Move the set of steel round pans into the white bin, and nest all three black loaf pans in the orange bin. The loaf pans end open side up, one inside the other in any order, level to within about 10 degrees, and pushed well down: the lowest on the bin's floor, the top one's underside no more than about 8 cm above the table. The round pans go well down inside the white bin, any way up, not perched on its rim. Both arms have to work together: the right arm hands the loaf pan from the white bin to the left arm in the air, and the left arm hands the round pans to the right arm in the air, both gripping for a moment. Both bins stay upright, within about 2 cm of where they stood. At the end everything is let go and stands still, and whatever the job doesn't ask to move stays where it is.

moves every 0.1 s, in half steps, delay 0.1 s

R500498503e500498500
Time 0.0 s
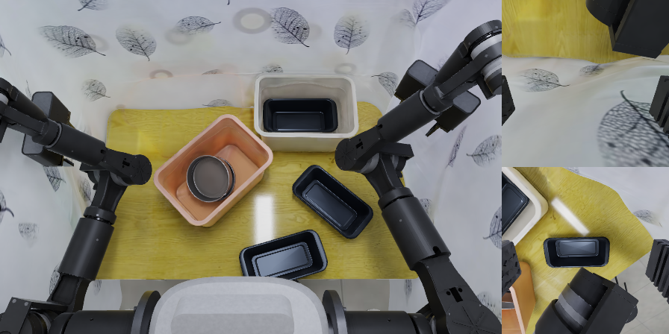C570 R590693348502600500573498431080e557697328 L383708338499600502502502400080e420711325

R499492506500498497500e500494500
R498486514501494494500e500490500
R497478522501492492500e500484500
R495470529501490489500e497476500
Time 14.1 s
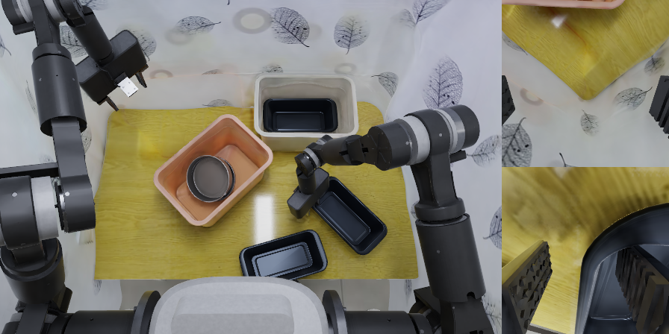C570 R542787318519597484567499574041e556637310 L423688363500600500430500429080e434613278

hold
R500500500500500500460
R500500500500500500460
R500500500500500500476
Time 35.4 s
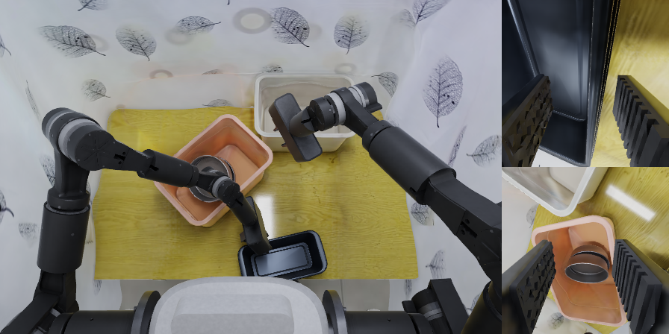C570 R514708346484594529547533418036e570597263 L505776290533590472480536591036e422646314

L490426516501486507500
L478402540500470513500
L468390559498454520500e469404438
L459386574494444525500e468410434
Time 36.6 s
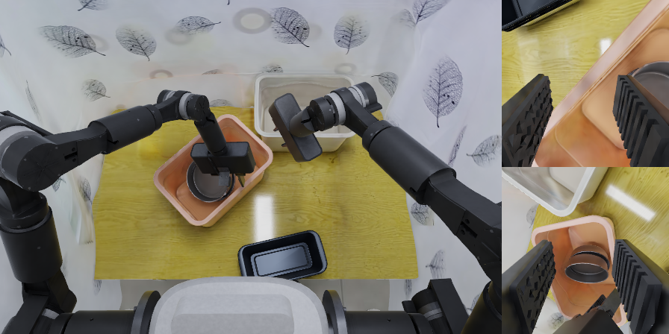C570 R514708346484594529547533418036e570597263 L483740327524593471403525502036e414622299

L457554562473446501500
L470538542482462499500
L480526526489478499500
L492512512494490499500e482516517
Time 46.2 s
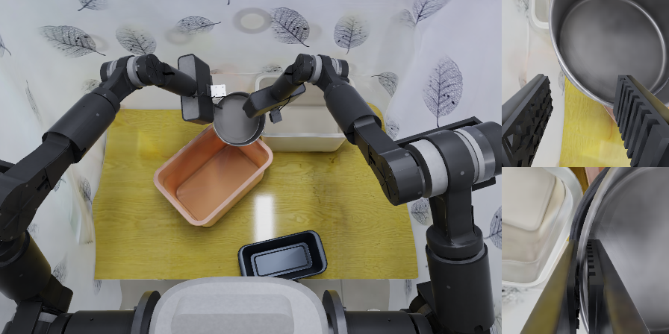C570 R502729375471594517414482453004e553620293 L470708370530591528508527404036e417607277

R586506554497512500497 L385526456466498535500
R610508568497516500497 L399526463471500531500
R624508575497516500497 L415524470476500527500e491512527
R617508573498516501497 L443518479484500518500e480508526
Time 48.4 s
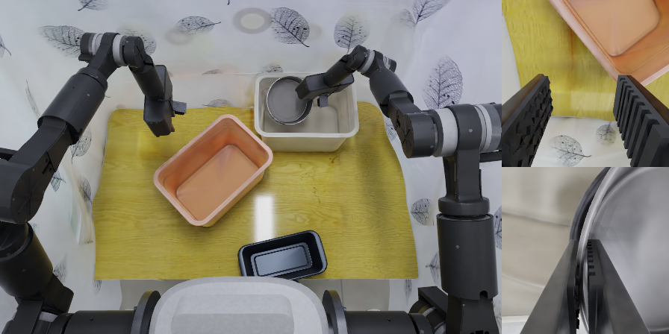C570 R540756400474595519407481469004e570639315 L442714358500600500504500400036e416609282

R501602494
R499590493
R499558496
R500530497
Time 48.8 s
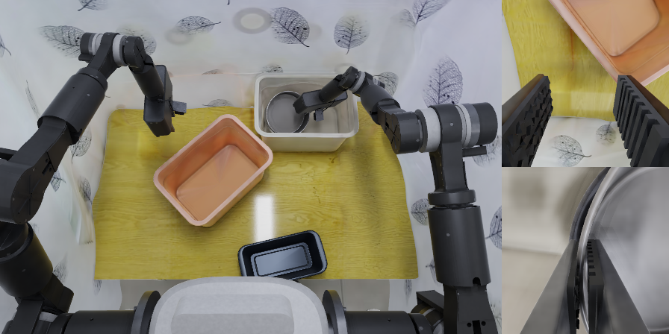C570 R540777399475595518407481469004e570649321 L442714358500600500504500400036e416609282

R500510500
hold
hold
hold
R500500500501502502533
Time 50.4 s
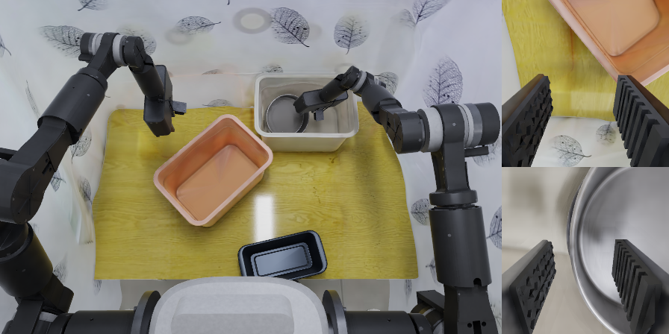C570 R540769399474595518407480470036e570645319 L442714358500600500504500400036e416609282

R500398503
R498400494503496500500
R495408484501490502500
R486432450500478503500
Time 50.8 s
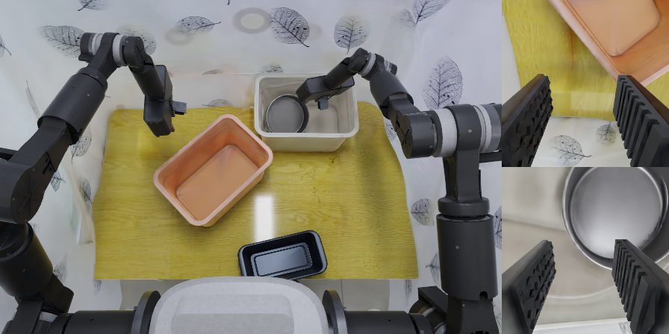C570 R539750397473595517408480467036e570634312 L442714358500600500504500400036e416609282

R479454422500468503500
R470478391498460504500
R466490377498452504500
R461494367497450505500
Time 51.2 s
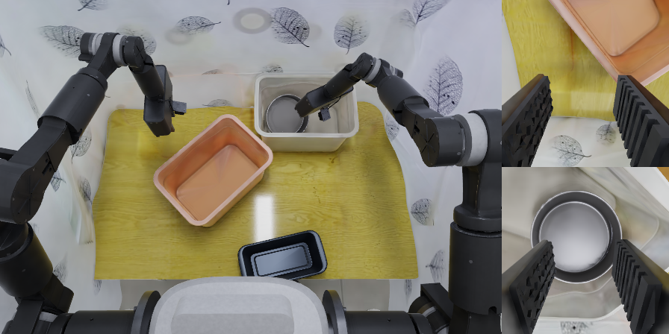C570 R534745376468594507423478440036e573624304 L442714358500600500504500400036e416609282

R461496367497450505500
R464504368495450504500
R465510369495450504500
R465524372495452504500
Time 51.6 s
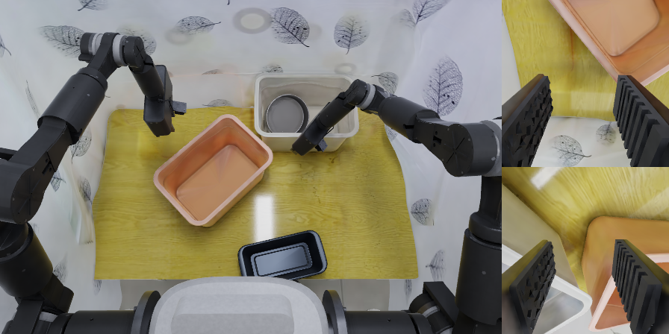C570 R526747348466593491451474416036e576618299 L442714358500600500504500400036e416609282

R463536373495452504500e481498495
R463548373494452502500e468508502
R467554373494452499500
R466554374493452501500
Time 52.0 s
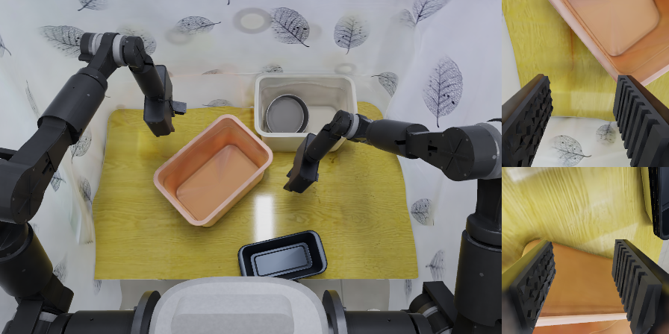C570 R520755322470593477484472405036e572618299 L442714358500600500504500400036e416609282

R466554374493452501500
R470550386494458499500
R473544399494462499500
R481530431497474500500
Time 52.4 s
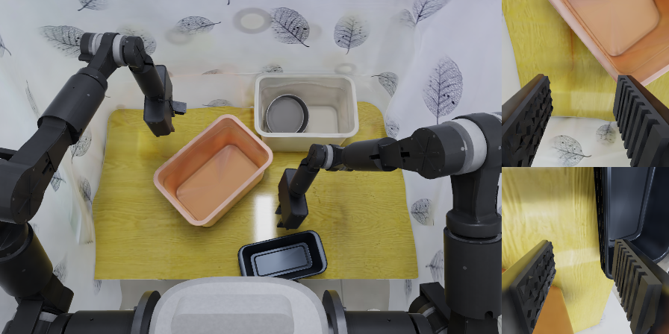C570 R514765300479591466514468406036e565622301 L442714358500600500504500400036e416609282

R488518456497484500500
R495508478497492500500e499510508
R499502493e506506508
hold
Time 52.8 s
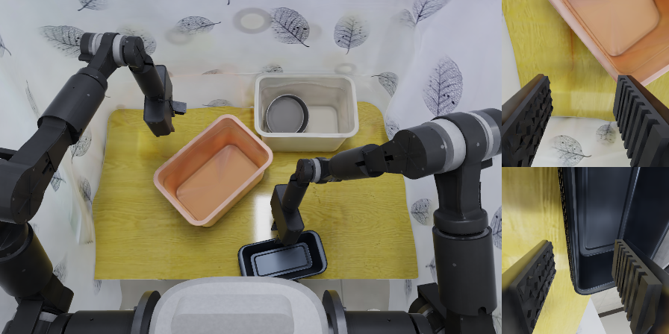C570 R512768293482591463521467408036e562625303 L442714358500600500504500400036e416609282

hold
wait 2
R502512499
R503524500
R506552495502500499500
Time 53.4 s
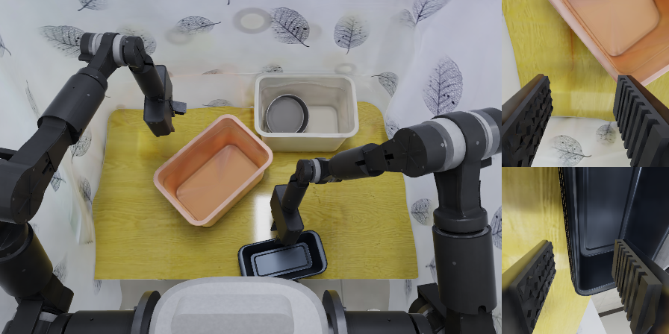C570 R512770293482591463521467408036e562628305 L442714358500600500504500400036e416609282

R508574491
R506572485e504564550
R503562482e508560545
R500538487
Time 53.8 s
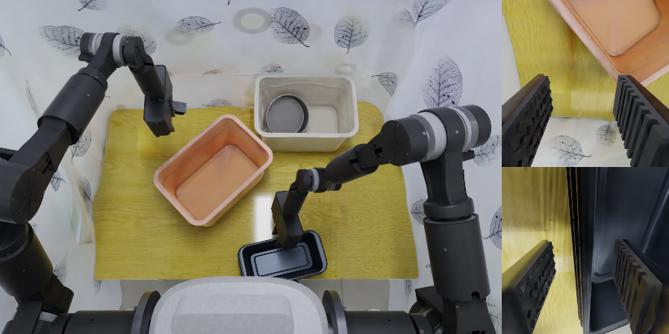C570 R514784292482592464521468408036e562636312 L442714358500600500504500400036e416609282

R501520492
R500508497
hold
hold
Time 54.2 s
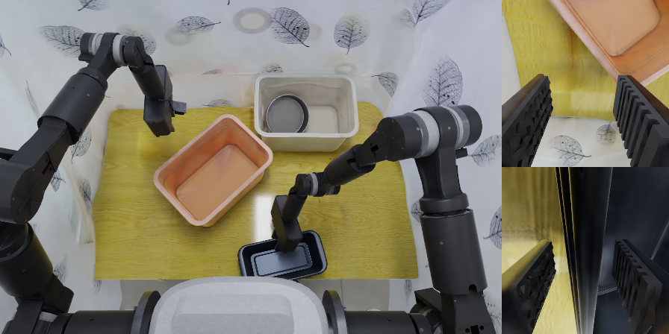C570 R513786291482591463521467408036e562640315 L442714358500600500504500400036e416609282

hold
R500500500500500500464 L484502500
R500500500500500500464 L470502498
R500500500500500500480 L450502499
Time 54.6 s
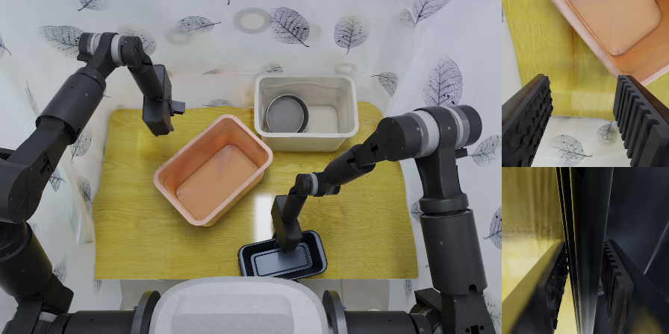C570 R513786291482591463521467408012e562640315 L439715358500600500504500400036e414608282

R500500500500500500489 L432500501
R500500500500500500489 L442500501e451490503
R500500500500500500489e513504507 L459500500e461494503
R500488500e515496503 L480500501
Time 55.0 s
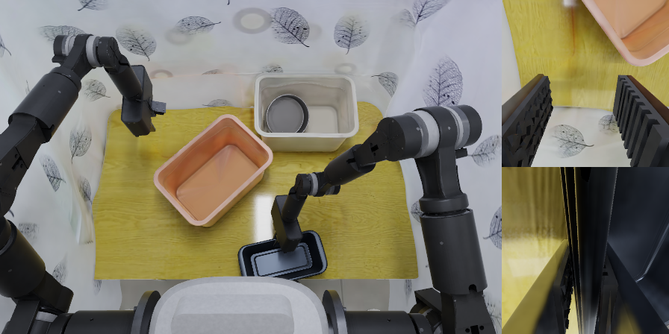C570 R513786291482591464521467408012e562639314 L428715359500600500504500400036e408607282

R498478501 L494500499
R488452514506496501490
R479428525508494501490
R465404543512490503490
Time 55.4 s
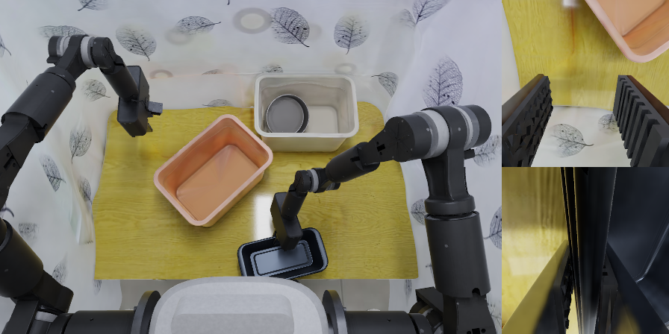C570 R512779292482592464523469408012e563635311 L427715358501600500504500400036e406606283

R454392555515488503490
R446386564519486505490
R444386565519484505490e500438436
R444384565519484505490
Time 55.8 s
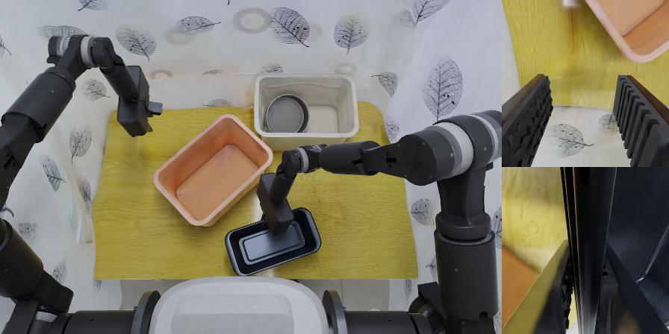C570 R502755304483595473534480408012e561619297 L427715358501600500504500400036e406606282

R444384565519486505490
R444392568521486507490
R441398570520484509490
R433424579520480509490
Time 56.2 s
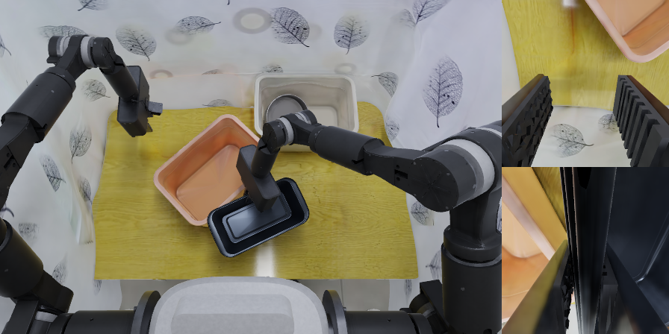C570 R490732317480596483546494411012e560613289 L427715358501600500504500400036e406606282

R423448587523480510490
R414476594524478514490e480538542
R409494598524474517490e482554561
R416504587518478516490
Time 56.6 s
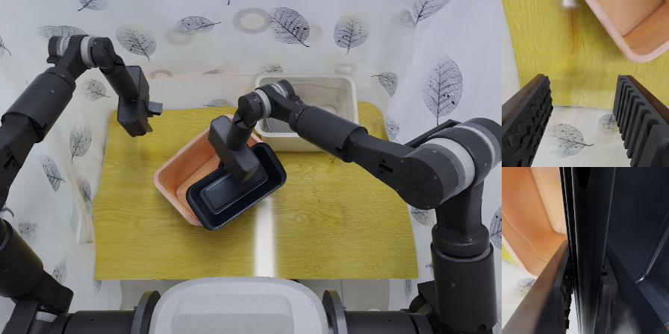C570 R472725336472596495561514422012e556618293 L427715358501600500504500400036e406606282

R427506579516482513490
R451504554510488510490
R471504534505494506490
R488502517
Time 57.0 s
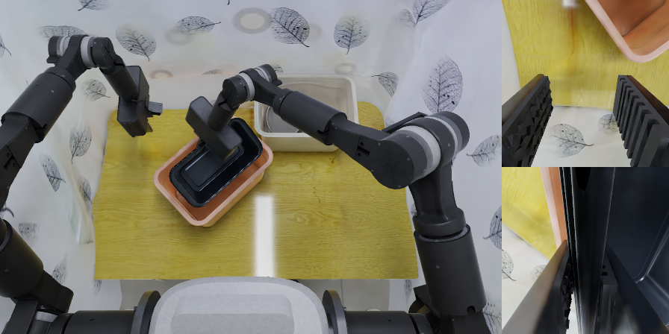C570 R461726347465594499567525430012e552626300 L427715358501600500504500400036e406606282

R498502507
hold
hold
R502500503
hold
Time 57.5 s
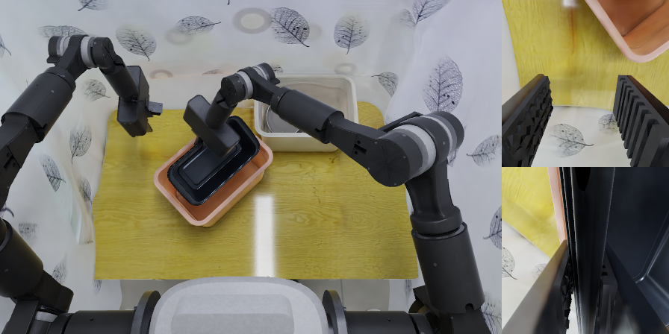C570 R460726348465593499567525430012e552627301 L427715358501600500504500400036e406606282

hold
hold
R500516500503502500490
R500532500
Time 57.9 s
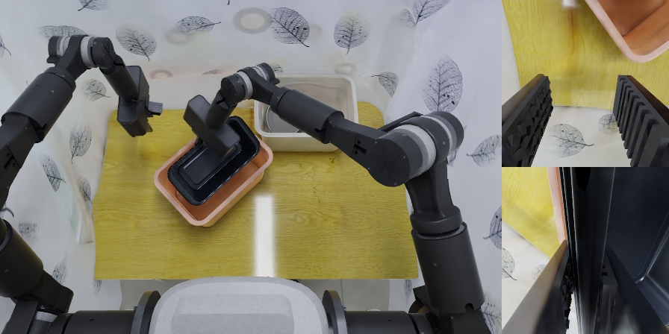C570 R460727349464593501567526430012e552628302 L427715358501600500504500400036e406606282

R502566496501500502490
R502592499502500503490
R503608495
R503612495
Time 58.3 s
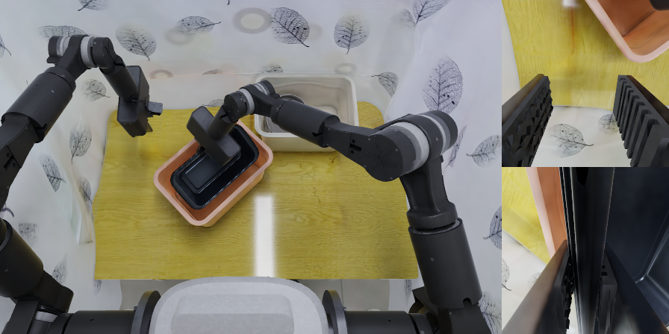C570 R460743348463593503566529430012e551634306 L427715358501600500504500400036e406606282

R502614496
R501614494e494572543
R501604494e496570539
R498592494
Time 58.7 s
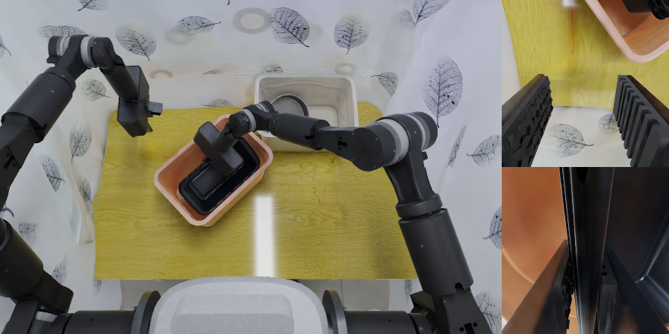C570 R461765348463593503566528430012e550645313 L427715358501600500504500400036e406606282

R500558497
R501530494
R502512499
R500504500
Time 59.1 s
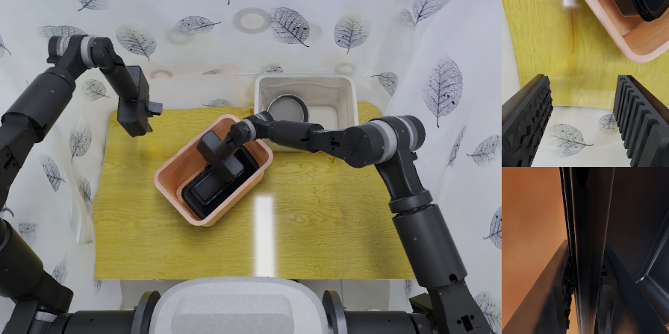C570 R460773348463593502566528430012e549652316 L427715358501600500504500400036e406606282

hold
hold
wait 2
R500502500500500500540
R502504499500500500540
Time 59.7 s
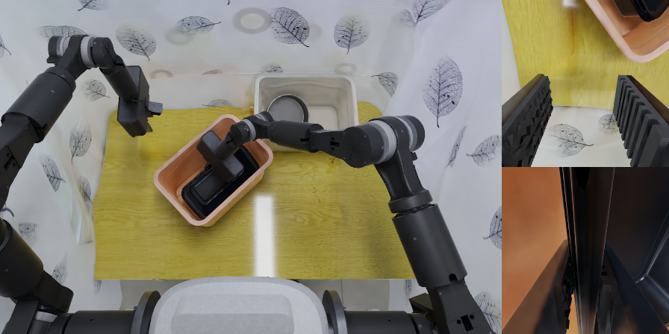C570 R460773348463593502566528430022e549652317 L427715358501600500504500400036e406606282

R502510499500500500540
R500514500500500500537
R500516500500500500521
R500516497500500500506
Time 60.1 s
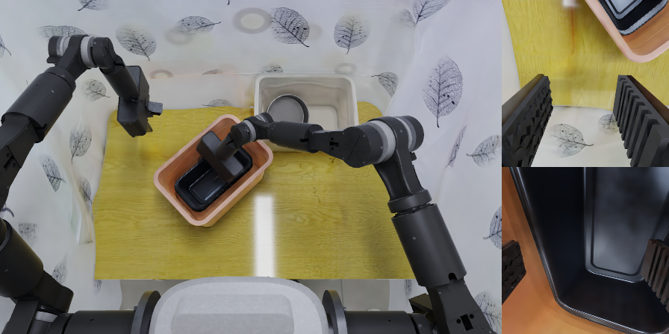C570 R460775348462593503565528430080e549654317 L427715358501600500504500400036e406606282

R500514497e509518511
R502512499e510518513
R497506500
hold
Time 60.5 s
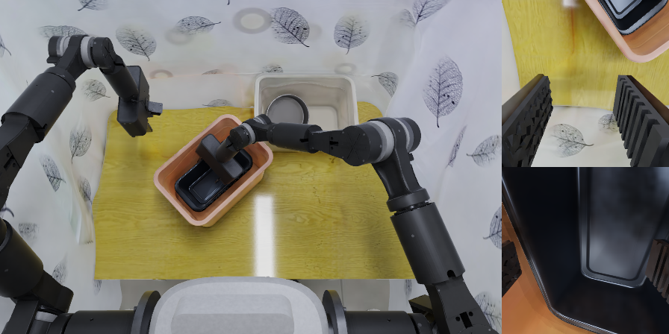C570 R460778348463593503566529431080e550656318 L427715358501600500504500400036e406606282

R500486500
R502472499
R500438500
R500410503
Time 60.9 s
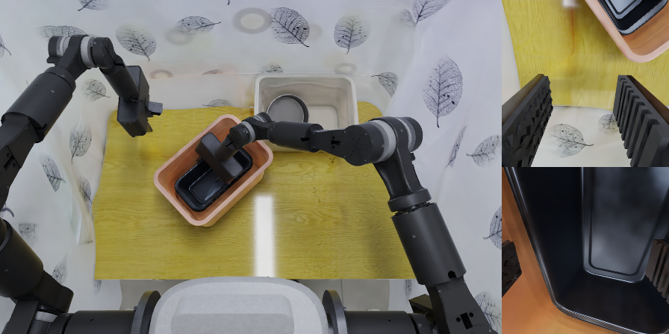C570 R460772347463593502566528430080e551651317 L427715358501600500504500400036e406606282

R499384506
R499372506
R499378506
R499390506
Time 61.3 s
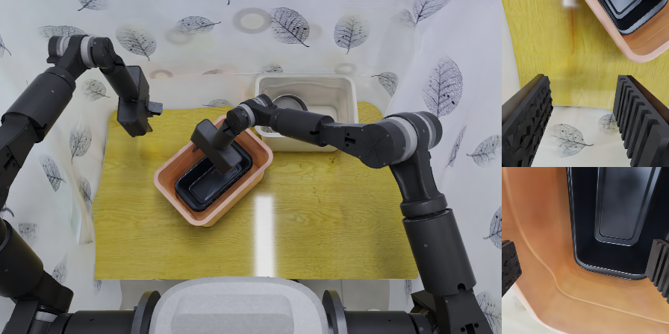C570 R460748347463593502566528431080e553639311 L427715358501600500504500400036e406606282

R500424503
R498450504
R500478503e510498503
R501494502e509504508
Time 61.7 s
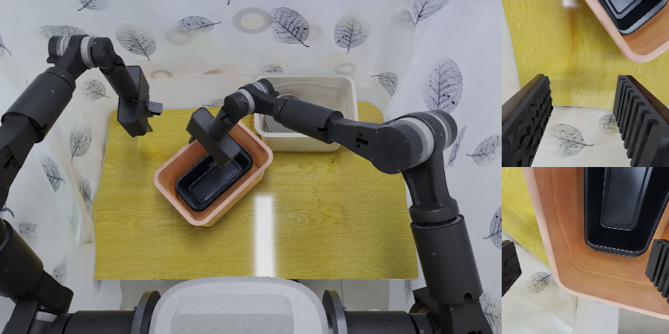C570 R460737348463593503566529431080e555632307 L427715358501600500504500400036e406606282

hold
hold
hold
hold
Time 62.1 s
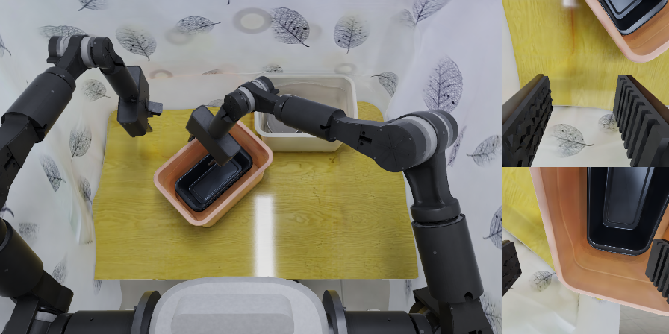C570 R460736348462593503566529430080e556632308 L427715358501600500504500400036e406606282

hold
hold
hold
hold
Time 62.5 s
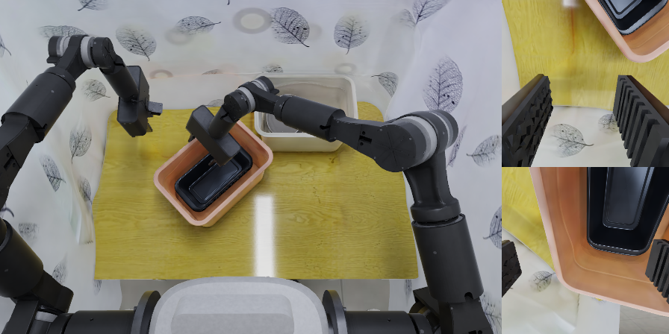C570 R460737348463593503566529431080e556633308 L427715358501600500504500400036e406606282

hold
hold
hold
hold
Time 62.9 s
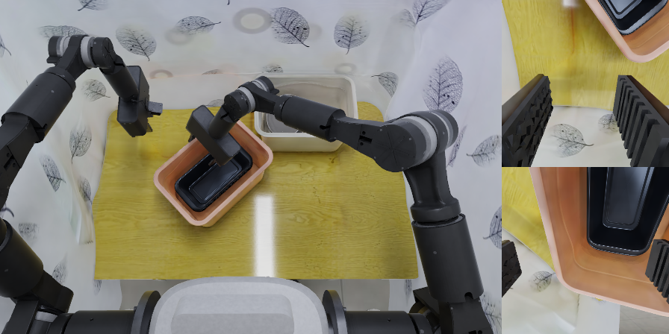C570 R460737348463593503566529431080e556633308 L427715358501600500504500400036e406606282

hold
hold
hold
hold
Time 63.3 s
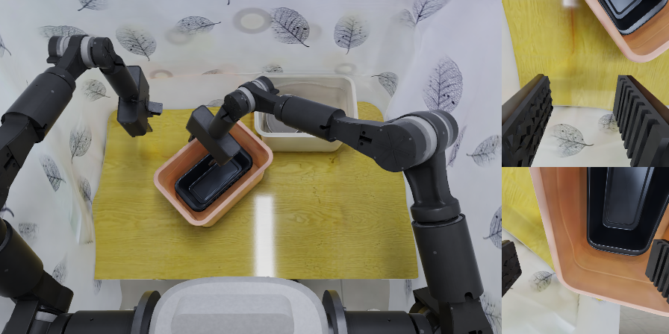C570 R460737348463593503566529431080e556633308 L427715358501600500504500400036e406606282

done
